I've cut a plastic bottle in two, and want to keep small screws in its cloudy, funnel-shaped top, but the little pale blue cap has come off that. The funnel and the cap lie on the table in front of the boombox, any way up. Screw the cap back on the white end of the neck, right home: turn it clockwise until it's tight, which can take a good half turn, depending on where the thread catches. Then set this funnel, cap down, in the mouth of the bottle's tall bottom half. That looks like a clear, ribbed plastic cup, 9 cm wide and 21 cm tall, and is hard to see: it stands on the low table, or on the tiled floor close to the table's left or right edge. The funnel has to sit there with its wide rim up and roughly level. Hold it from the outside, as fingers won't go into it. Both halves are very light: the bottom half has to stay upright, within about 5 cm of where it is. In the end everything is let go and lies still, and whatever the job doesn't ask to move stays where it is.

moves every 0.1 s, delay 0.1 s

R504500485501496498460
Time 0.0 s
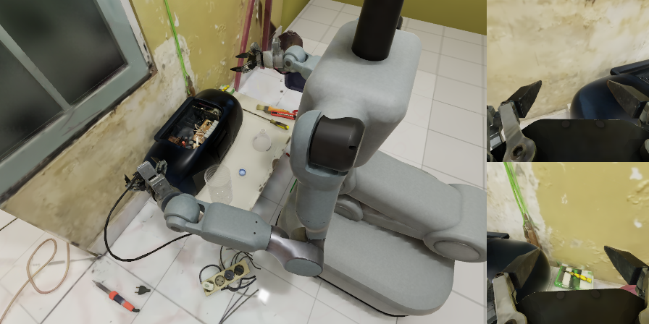C557 R484674505406524524524498597102e627663433 L403672360430525567569501572102e542668287

R509500471502492496460
R511499466503491495465
R511498466503491495485
R510498464503491495495
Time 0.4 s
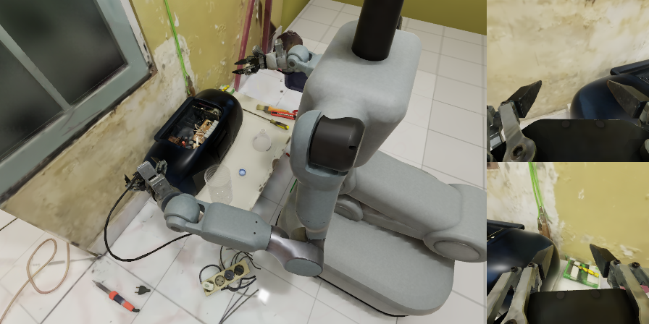C557 R488675494405529515514494599060e633660433 L403672360430525567569501572102e542668287

R510498466503491495500
R510498465503490495500
R511498465503490495500
R511498465503491495500
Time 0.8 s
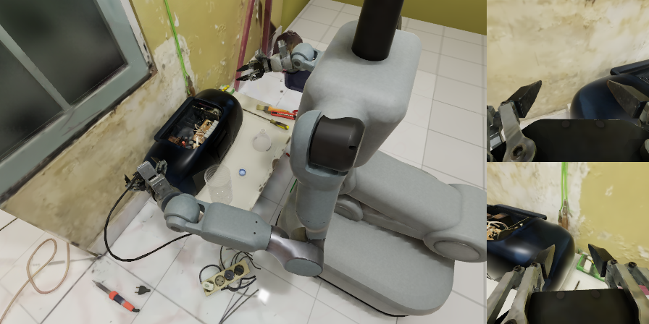C557 R492675480407536503500490600057e640654435 L403672360430525567569501572102e542668287

R511498465503491495500
R510498464503491495500
R510498466503491495500
R510498464503490496500e514481512
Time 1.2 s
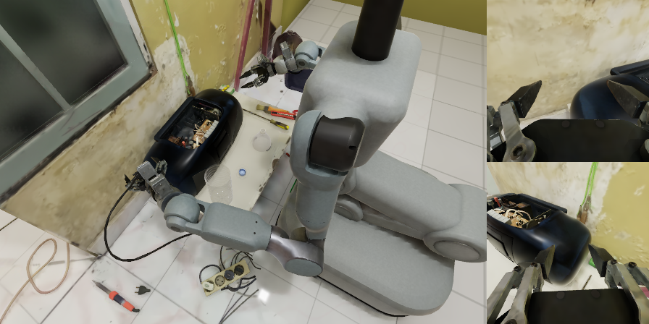C557 R497674467410543493486486598057e646648437 L403672360430525567569501572102e542668287

R511499463503490495500e514479514
R511500463503491495500
R509501463503490495500
R509503462503489494500
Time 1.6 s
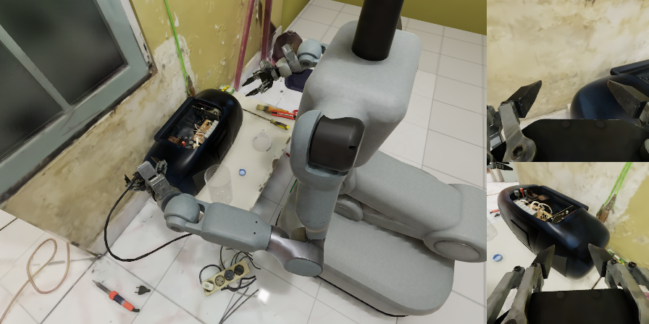C557 R501674453415550484473484595057e650642441 L403672360430525567569501572102e542668287

R508502467503490495500
R505508467502490495500
R502516467503489494500e491488530
R500514472503490495500e489489530
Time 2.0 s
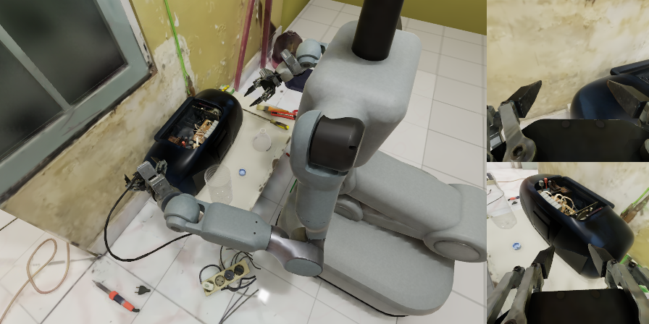C557 R504677440422557474458483589057e650638448 L403672360430525567569501572102e542668287

R499516474503490495500
R498520472503488494500
R498519475502490494500
R498519476503490495500
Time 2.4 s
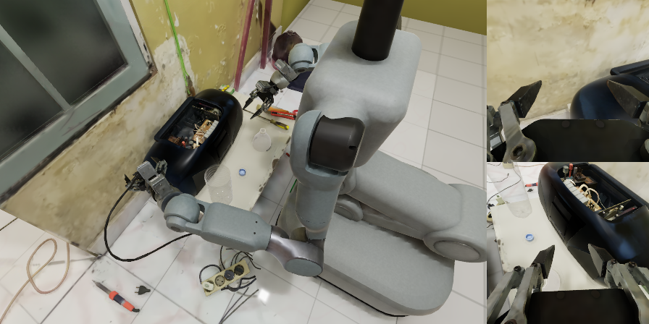C557 R503684429432565466443483581057e643636459 L403672360430525567569501572102e542668287

R498522473503489494500e472505522
R498520476502490494500e472505519
R498520476503490494500
R497521474503489494500
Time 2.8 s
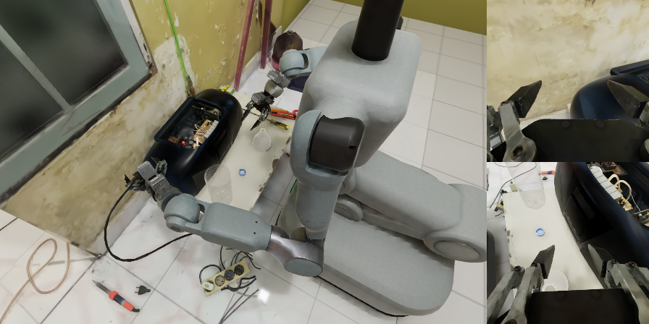C557 R503693419443571459431485571057e632639466 L403672360430525567569501572102e542668287

R497518475502490495500
R497519476503490495500
R498521473503489494500
R498519475502490494500
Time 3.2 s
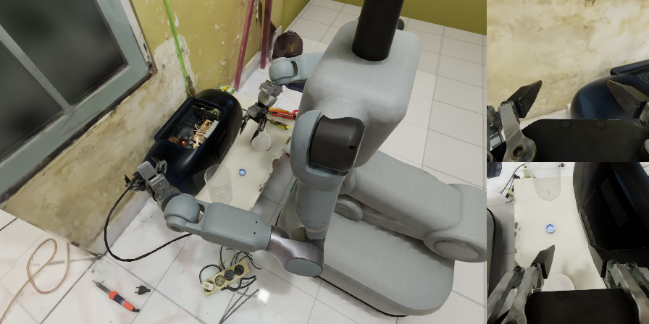C557 R502701409456578455420488558057e619644469 L403672360430525567569501572102e542668287

R497520476503490494500
R497520476503490494500
R497518477502491495500
R498511488501495497500
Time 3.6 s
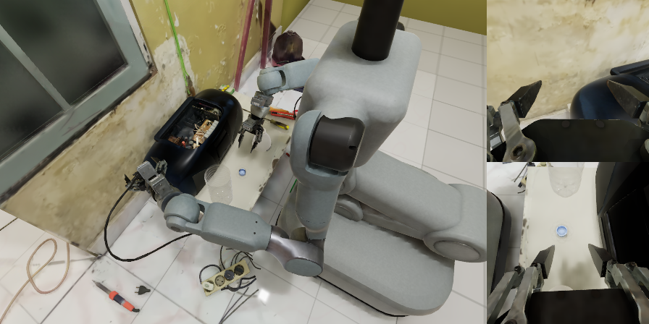C557 R501708399469583453411493546057e605650469 L403672360430525567569501572102e542668287

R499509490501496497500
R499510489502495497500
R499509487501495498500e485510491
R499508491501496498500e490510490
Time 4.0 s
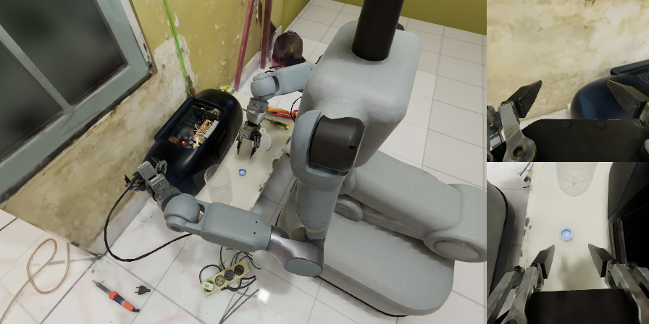C557 R500712395476585453408495539057e598652468 L403672360430525567569501572102e542668287

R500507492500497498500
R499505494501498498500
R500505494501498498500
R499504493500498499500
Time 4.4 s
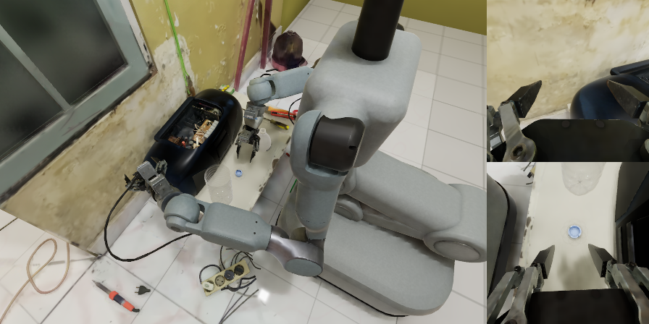C557 R500715392480586453406498535057e594654466 L403672360430525567569501572102e542668287

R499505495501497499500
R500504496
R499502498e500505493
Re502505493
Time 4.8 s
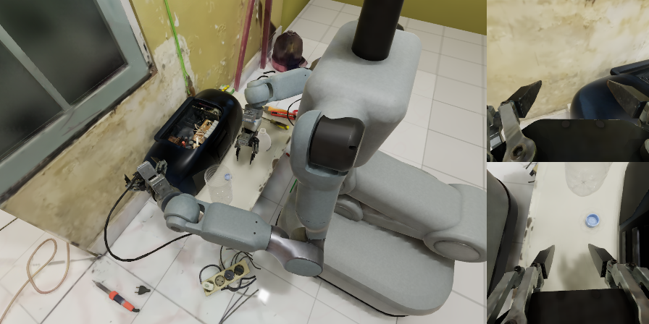C557 R500716390482587453405498532057e591655465 L403672360430525567569501572102e542668287

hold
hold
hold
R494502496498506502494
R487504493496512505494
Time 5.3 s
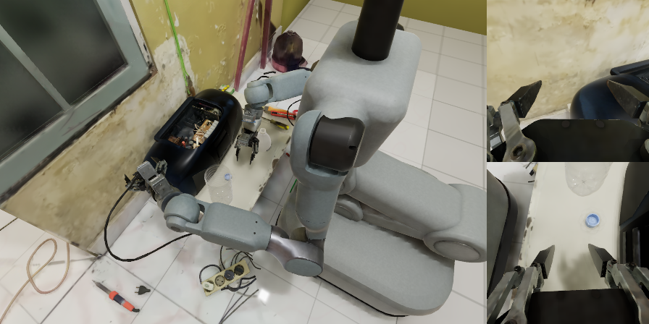C557 R499717390481586453406498534056e593657462 L403672360430525567569501572102e542668287

R487505490495514505500
R486505490495515505500e529522456
R487504490495514505500
R490503493496511504500
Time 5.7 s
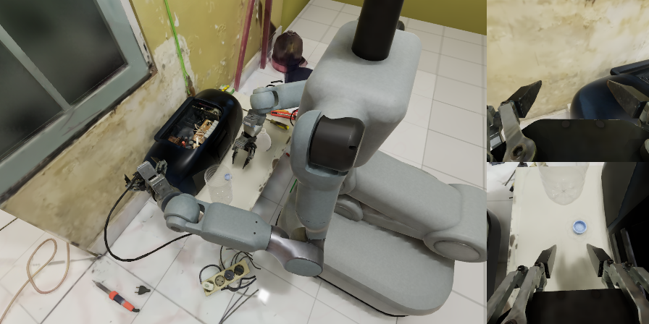C557 R493719386465582454415493552052e602664450 L403672360430525567569501572102e542668287

R491502495497509504500
R495500496499505502500e511508474
R497500496499504501500e510508472
R493499495497505503500
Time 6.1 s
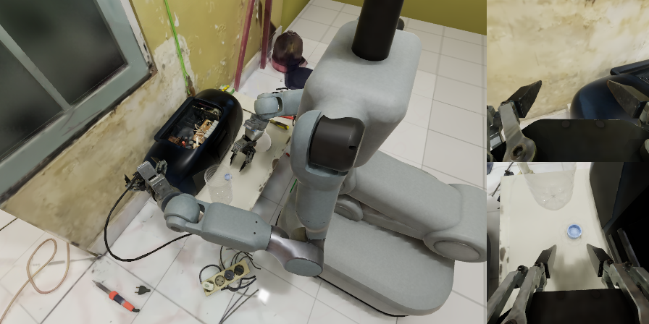C557 R490721385457579456421491561052e608667440 L403672360430525567569501572102e542668287

R494502497498506503500
R495503497498506502500
R495502496498506502500e509504472
R497502499499503501500e506504476
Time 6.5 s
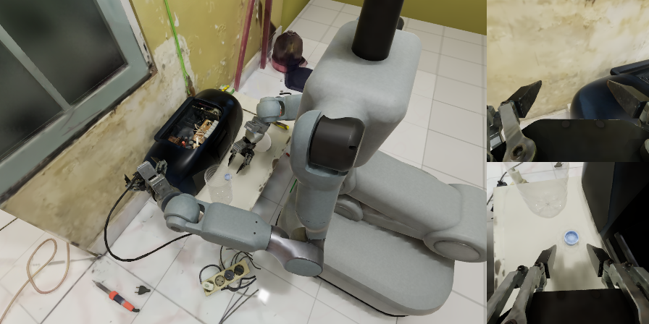C557 R487721383450576458427490568052e611669432 L403672360430525567569501572102e542668287

R500501498
R499500502
hold
hold
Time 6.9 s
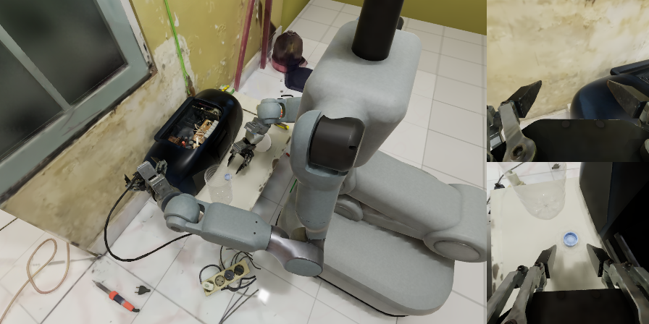C557 R487722382449575458428490569052e612670426 L403672360430525567569501572102e542668287

R496506497
R493511494
R495509495
R496508496
R494507496e496503489
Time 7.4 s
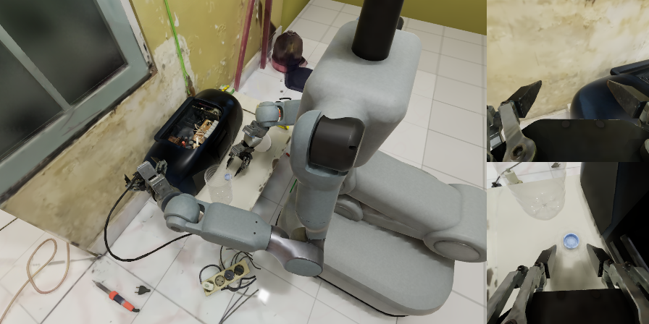C557 R485725381449575458428490569052e611671425 L403672360430525567569501572102e542668287

R495507495e496503488
R496506496
R499505499
R498504499500501500495
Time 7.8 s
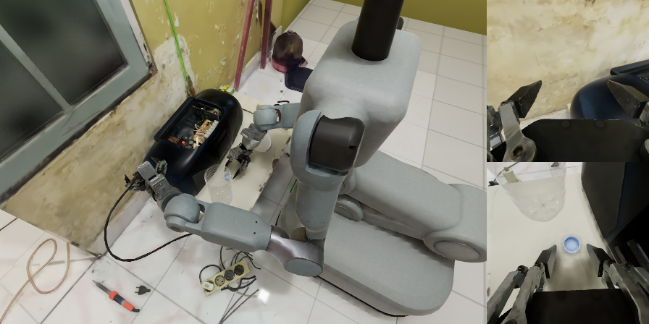C557 R483727379449575458428490569052e609671421 L403672360430525567569501572102e542668287

R496505498500500500495
R496506496
R497504498
R498501498500500501469
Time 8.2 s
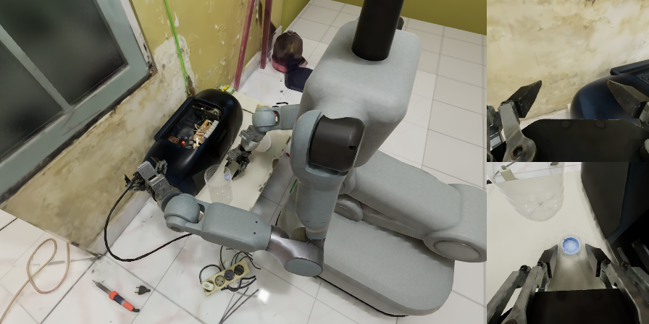C557 R482729379449575458428491569047e608672421 L403672360430525567569501572102e542668287

R499500499500500501469
R500501499500500500479
R501501499500500500486
R501501499500500500486
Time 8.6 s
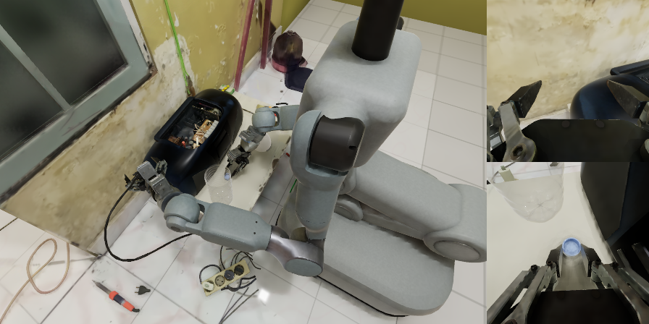C557 R482729378449575458428490569030e608672420 L403672360430525567569501572102e542668286

R501501500500500500486
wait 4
R504486501 L510494503503504497460
R507471503498499501490 L521489507506508493460
R503466504498499503490 L519487505505507494465
R501467512496498505490 L520486505505508494484
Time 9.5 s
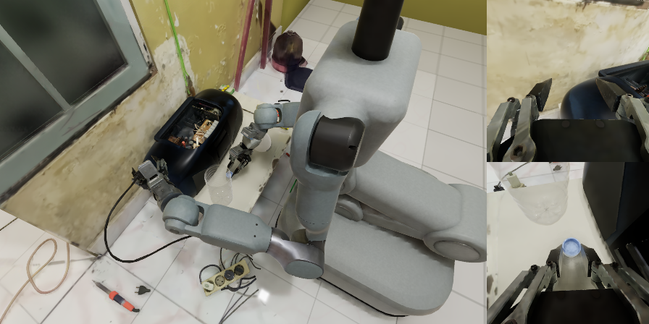C557 R484723379449574456428491569030e610671422 L408670362437526573574492567067e542668285

R502465515493497507490 L524485507506509493494e497492482
R501473518495498506490 L518488504504507495500e497492482
R501474518494497507490 L520490505504508494500
R502470520491496509490 L524487507506509492500
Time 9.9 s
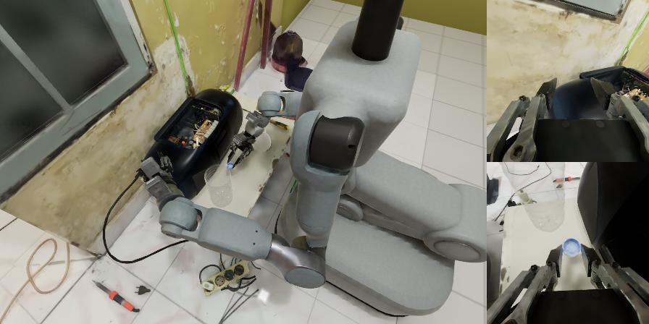C557 R485712383446565447425492566030e614669426 L417665365449525582580480556057e541665279

R501476522493497507490 L519488505505507494500
R501476521493497507490 L519488505505508494500e496489481
R501471521491496509490 L524487507506509493500e494486476
R501479522493497507490 L520493505504507494500
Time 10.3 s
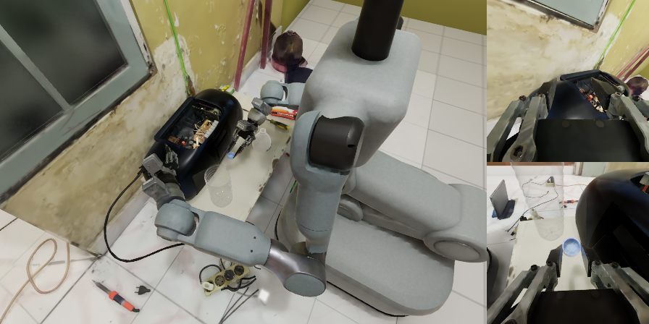C557 R486700389443551436422491562030e617668430 L426658367462522590584467544057e539662274

R502479521493497506490 L522492507505508493500
R502473522491496508490 L524487508506510492500e493487481
R500477522494497507490 L519490506505508494500e492483476
R500477520494497507490e497495518 L520493505504507493500
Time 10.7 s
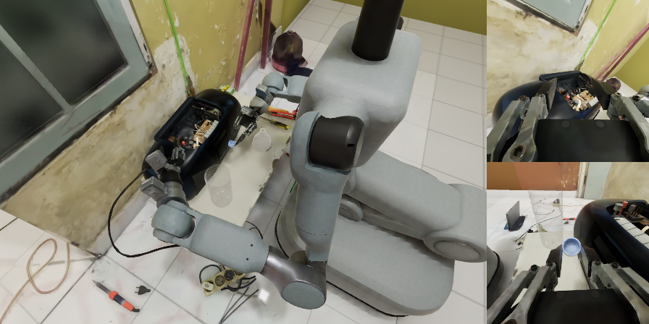C557 R487690396442536427420491559030e618666434 L435653371475517595585455530057e537658268

R501469517491495509490e496494522 L526490507506509491500
R500479517494496507490 L520490506505508494500e492484482
R498477508494496506490 L519491506505508494500e489480478
R499467501492494508490e490495519 L524492507505509492500
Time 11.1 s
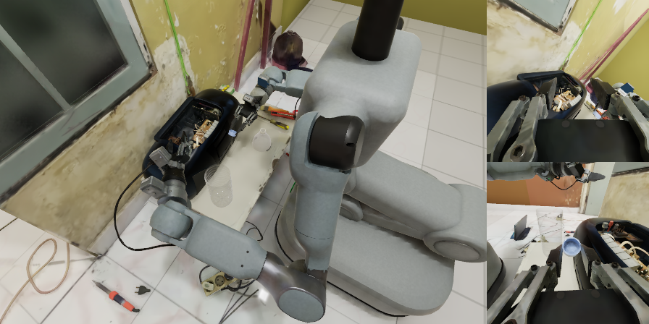C557 R488680401444521420417489555030e616665440 L444648373488510599582445515057e534653262

R498472501494495507490e493493523 L520493506504507493500
R499477499496494506490 L519491506505508493500e490484485
R498468494493493508490 L524487507507510492500e486479481
R497471495494495507490e488495518 L521494505504508494500
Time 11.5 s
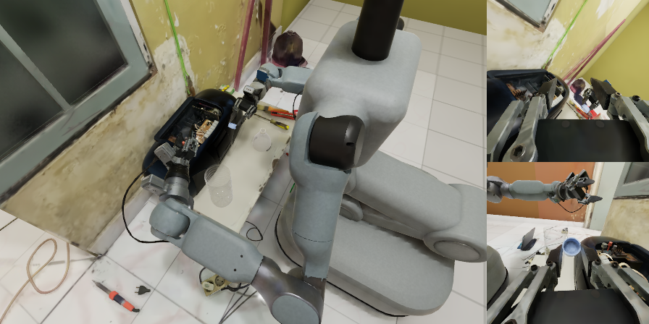C557 R488668400450507414414486548030e612663446 L453643376501502600577436500057e531648257

R498472495494494506490e489492523 L521493506504507493500
R500469494494492507490 L524488507506509492500e487485489
R498472494495494507490 L521488507505508494500e483479485
R498471495494495507490e485495515 L521492506504508494500
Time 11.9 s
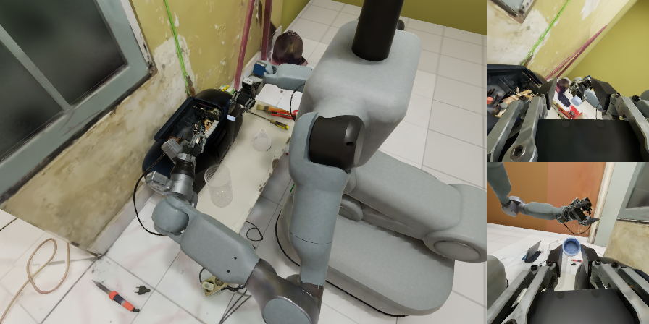C557 R487656398458494409411482542030e607662452 L462638379513493599569429486057e526643253

R499466494493493508490e483492520 L525489507506510492500
R499474495496494506490 L521489507506508493500e485487494
R499473494495494507490 L519489507505507493500e482483491
R499469493493493508490e480495511 L522492506504509493500
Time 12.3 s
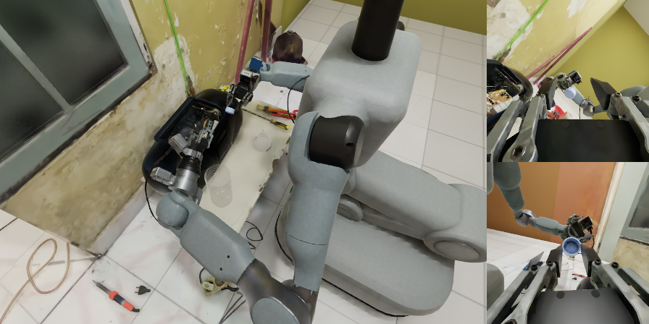C557 R487644395467482407410477536030e601660456 L471633381523483596560425473057e521639250

R498471494494494507490e481491516 L521490506505508494500
R499487497498497503490 L511493504503504497500e485487495
R500489497498497503490 L509494503503504497500e482481493
R500485498497497503490e490492512 L512496503502505497500
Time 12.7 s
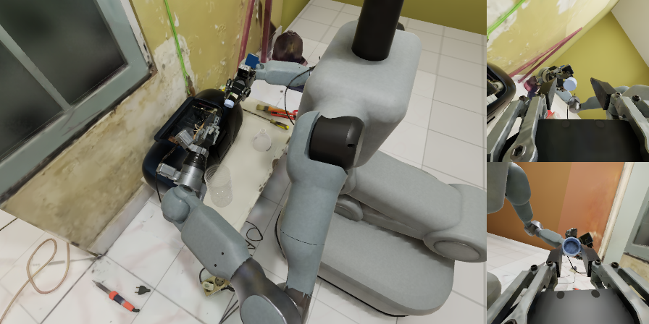C557 R487634393476473407409473532030e594659460 L477630383530476592551422463057e517635249

R499484497497497504490e490489516 L511496503502504497500
R500490498499498503490 L508495503502503497500e488489497
R499491498499498502490 L507495503502503498500e485485496
R499491498499498502490 L508498502501503499500
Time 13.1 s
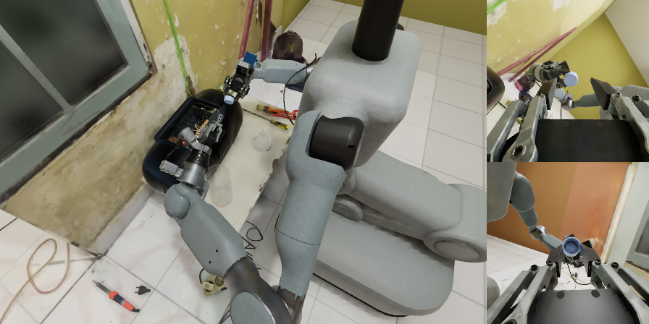C557 R486629392480469407409470530030e591656463 L481628384533472590546422459057e512632248

R500491498498498502490e493491512 L506497501502502498500
R500491498498498502490e494488515 L506496501502502498500e492493499
R500494498500499502490 L506496502502502498500e489491499
R500495499 L505498501
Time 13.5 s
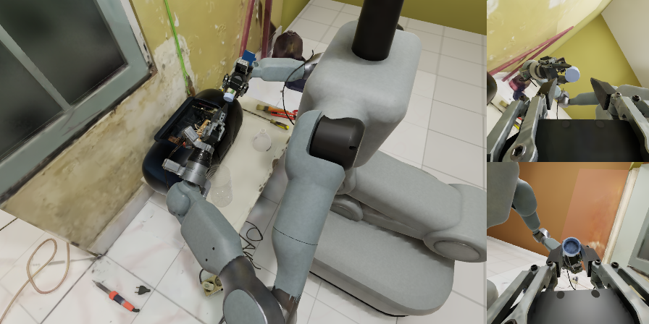C557 R486626391483466407409469528030e589654466 L483627385535469588543421455057e509629248

R500496500 L503499501
R500497499e497495506
R500497499e498495506
R501498499
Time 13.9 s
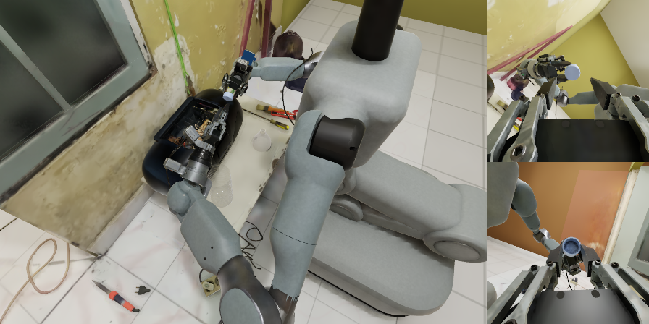C557 R486626391483466408409468528030e589653467 L484627385536469588542421455057e508628248

R501497500
R500498500
hold
hold
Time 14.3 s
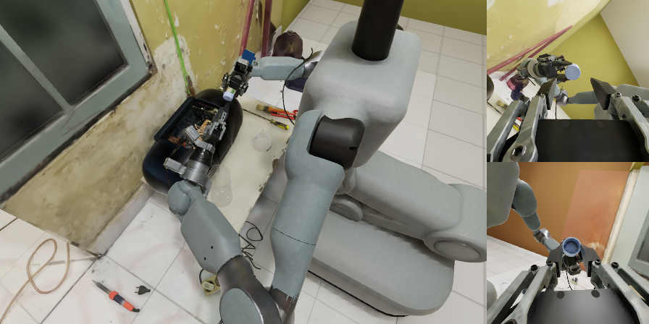C557 R486625391483466407410468528030e589653468 L484626385536468588542421455057e508629248

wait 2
L503497507500501500495
L505495512500501500495
L506495511
L505496509e493497502
L504497509e491495501
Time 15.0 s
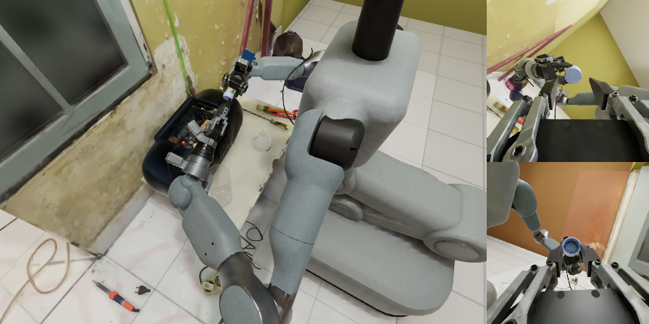C557 R486625391483466407410468528030e588653468 L486625389536468588542422454052e507630250

L504498508
L503499505
L502498504
L502498506
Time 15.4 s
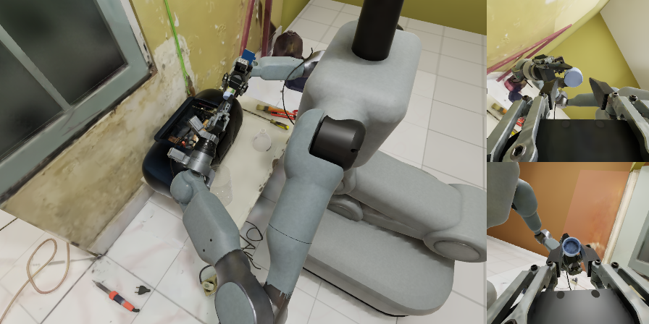C557 R486625391483466407410468528030e588653468 L487624392537468588542422454052e505630250

L503498507e493497502
L503498505e492494500
L502500502500500500463
L500501500500500500463
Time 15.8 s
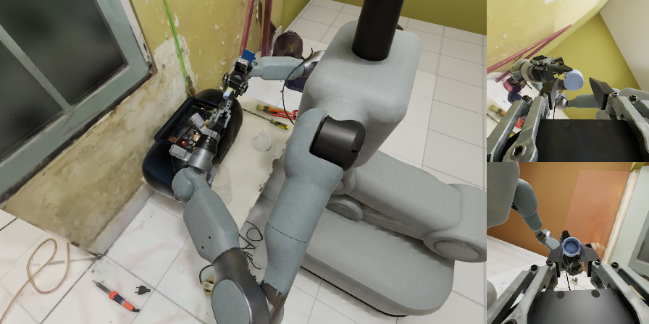C557 R486625391483466407410468528030e588653468 L488623394536468587542422454047e503629251

L500501500500500500475
L500500500500500500486
L500500500500500500486
L500501500500500500486
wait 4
R500500500500500500527
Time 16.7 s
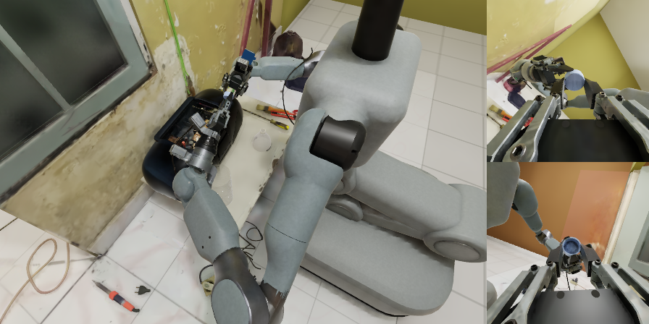C557 R486625391484466407410468528030e588653468 L488623394536468587542422454030e503629251

R500500500500500500527
R500500500500500500520
R500500500500500500505
hold
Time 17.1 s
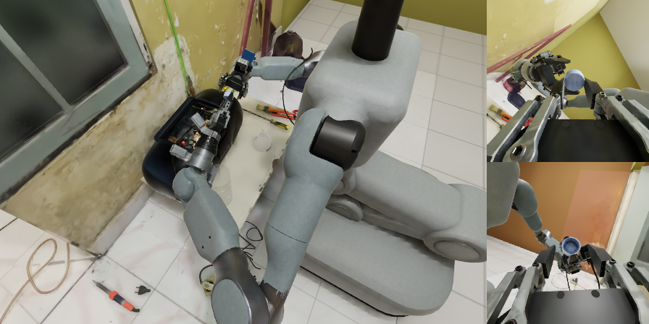C557 R486625391484466407410468528055e588653468 L488623394536468587542422454030e503629251

hold
hold
R503505514500499500516
R505510528500499500516
R508521526502505496540
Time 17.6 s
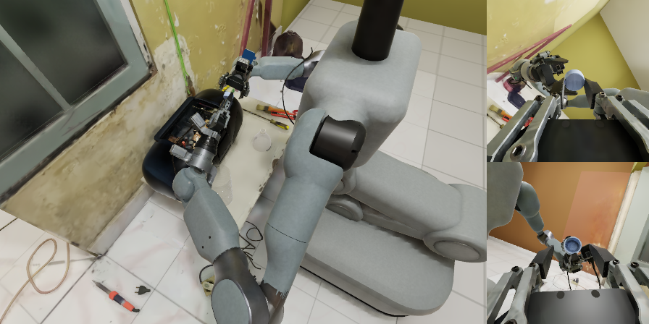C557 R488626394485466407409468527064e590652469 L488623394536468587542422454030e503629251

R513527516503509493533e541482516
R519527509503508493522e543480515
R521526506504508493506
R521528506504508492500
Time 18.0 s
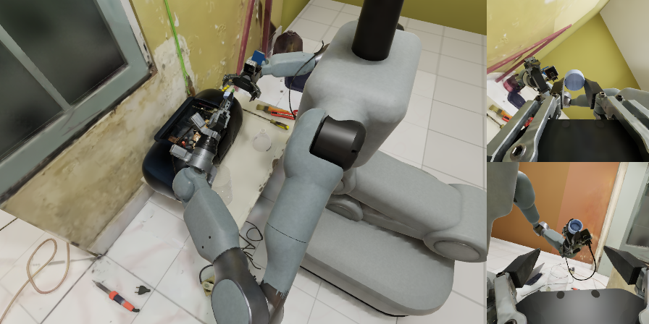C557 R492637402471472409411474537101e603645474 L488623394536468587542422454030e503629251

R520525508503508493500
R519525508503508494500
R520527508503508493500
R519525508503508493500
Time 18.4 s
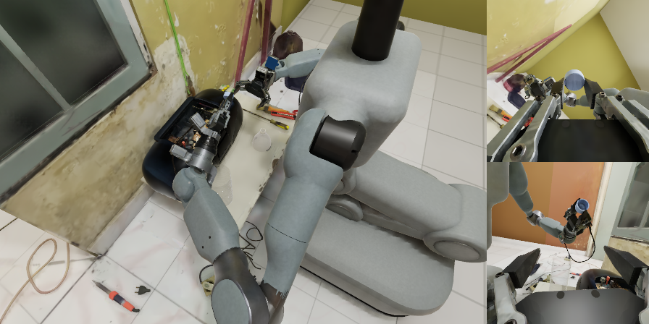C557 R499648407456480412414481547101e619637475 L488623394536468587542422454030e503629251

R519525507503508493500e533484494
R520526508503509492500e533484492
R518525508503509492500
R519525508503508493500
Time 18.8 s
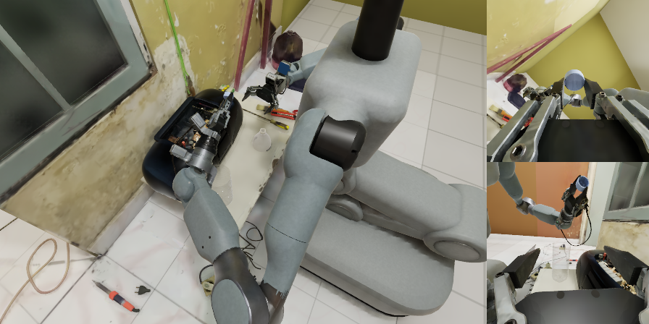C557 R507660411443490418419487558101e632629474 L488623394536468587542422454030e503629251

R520526508503508493500
R519526508503508492500e523483492
R519525508503508493500e523486489
R518526509503509493500
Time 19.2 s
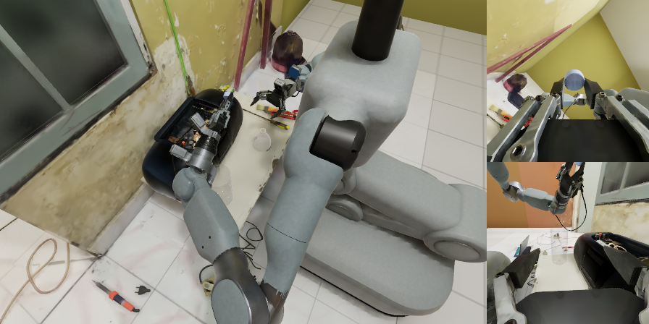C557 R514671416433501426426492567101e640620474 L488623394536468587542422454030e503629251

R518525508503508493500
R519525508503508493500
R520527508503509492500e520490486
R519525507502508492500e522496480
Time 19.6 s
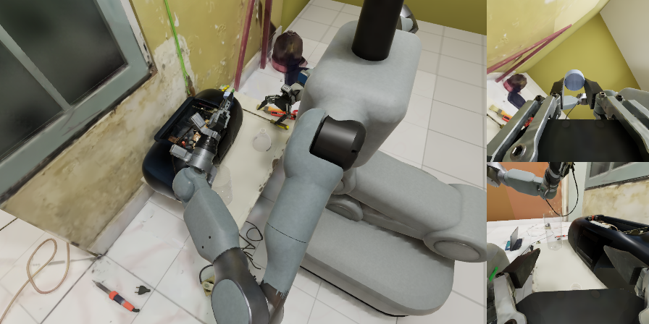C557 R522682421425512436435495576101e646612472 L488623394536468587542422454030e503629251

R517524509502510493500
R517527511504510493500
R518526507503508493500
R518525508502509493500e519500477
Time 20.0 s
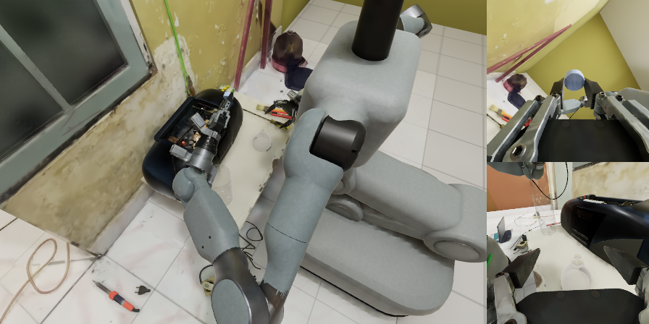C557 R529694425418523447445498584101e654610466 L488623394536468587542422454030e503629251

R518526509503509492500e521502472
R517524510503509493500
R509512506501505497500
R508511503501504497500
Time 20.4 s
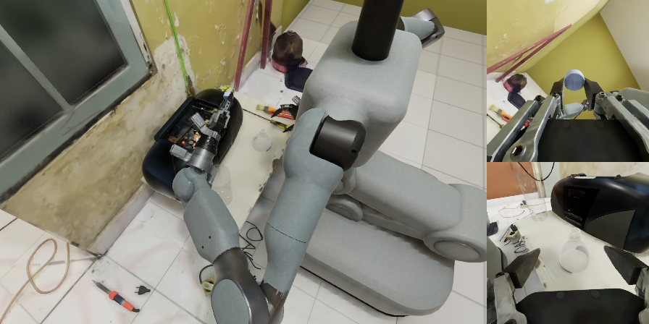C557 R536703429416533458455499589101e660609458 L488623394536468587542422454030e503629251

R509513505502504496500
R509512504501504496500e510503483
R507509503501504497500e509505483
R505508502501503498500
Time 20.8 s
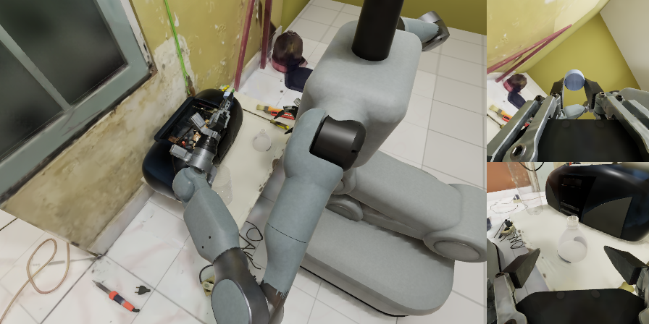C557 R539708431415538463460499592101e662610454 L488623394536468587542422454030e503629251

R504506502501502499500
R504506502500502499500
R505507502500503498500
R505507502500503498500
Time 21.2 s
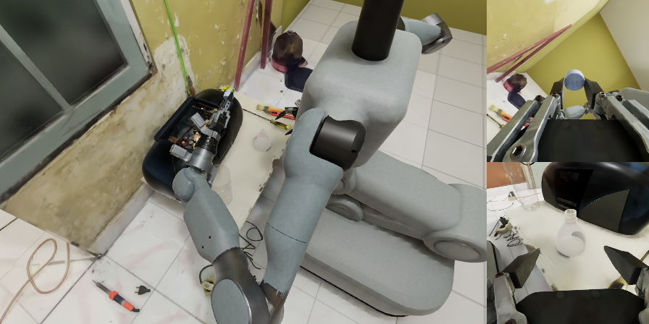C557 R541711432415540467463498593101e664610451 L488623394536468587542422454030e503629251

R504505500
R503503500e504502492
R502501499e503502493
hold
